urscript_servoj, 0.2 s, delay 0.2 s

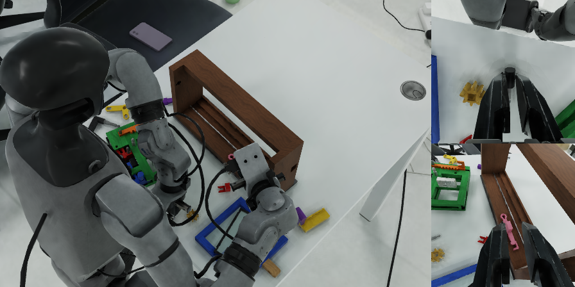R joints -6 -48 -8 -18 22 17 61, 267 -141 150, 43 78 -46, 90 -39 19, 16. L joints -101 5 -115 -8 -20 24 -42, 133 -58 15, -13 -3 -99, -18 98 -1, 10. Camera -168 -475 1054, 40 38 -84, 69 -72 0
servoj([-0.1035, -0.8366, -0.1422, -0.3143, 0.3808, 0.3053, 1.0596]) # right
rq_move(205) # right
servoj([-1.7656, 0.0883, -2.0139, -0.1415, -0.3436, 0.4116, -0.7392]) # left
rq_move(224) # left

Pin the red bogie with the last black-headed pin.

rq_move(204) # right
servoj([-1.8222, 0.1476, -1.9452, -0.2152, -0.3910, 0.3993, -0.7615]) # left
rq_move(255) # left
